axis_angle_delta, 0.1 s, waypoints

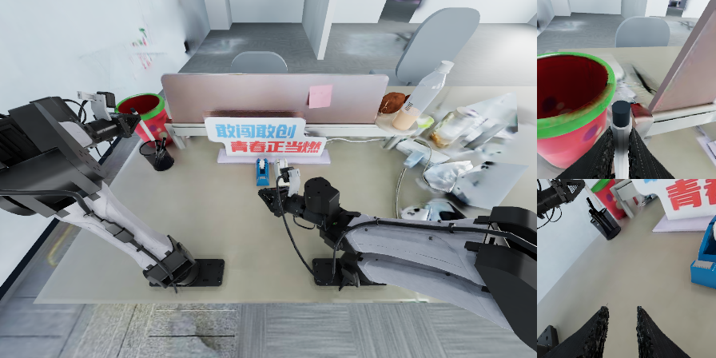R 204 13 121, 52 81 -28, 57 -57 -59, 26. L 456 464 212, 92 -28 -27, -28 -96 7, 13. Camera -61 2 567, 58 0 -81, 0 -100 0

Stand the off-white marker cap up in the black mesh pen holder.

right rotation: 0.89 -0.46 -0.09 0.2; gripper: 2.6
left position: 0.1 -0.2 -2.3; rotation: -0.06 -0.91 0.41 0.3; gripper: 0.0
